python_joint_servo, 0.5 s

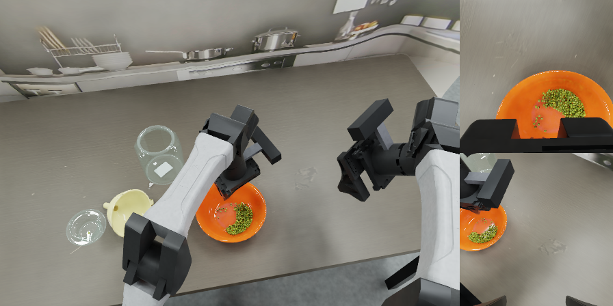R joints -29 89 88 -68 -37 -57, 318 -314 213, 55 38 -74, 58 -82 1, 74. L joints -36 143 142 -81 6 32, 392 -51 84, 7 -17 -98, -93 -37 0, 11. Camera -1 2 824, 57 -10 -82, -17 -99 0
right.servo_j([-0.509, 1.546, 1.538, -1.181, -0.651, -0.997])
right.gripper.move(0.074)
left.servo_j([-0.621, 2.491, 2.482, -1.407, 0.102, 0.567])
left.gripper.move(0.011)

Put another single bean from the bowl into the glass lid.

left.servo_j([-0.625, 2.496, 2.456, -1.379, 0.099, 0.557])
